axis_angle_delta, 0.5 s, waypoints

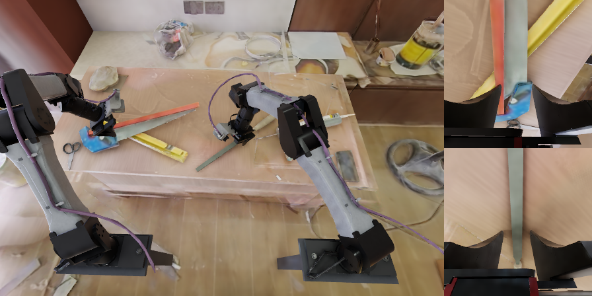R 434 -49 18, -24 29 -93, 78 62 -1, 52. L 436 449 92, 21 -45 -87, -95 -32 -7, 60. Camera -29 2 759, 49 2 -87, 2 -100 -1

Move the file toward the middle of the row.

right position: -0.2 -0.1 -0.2; rotation: -0.62 0.69 0.38 0.6; gripper: 1.0
left position: -0.1 0.0 -0.1; rotation: -0.41 0.91 0.00 0.1; gripper: 6.0
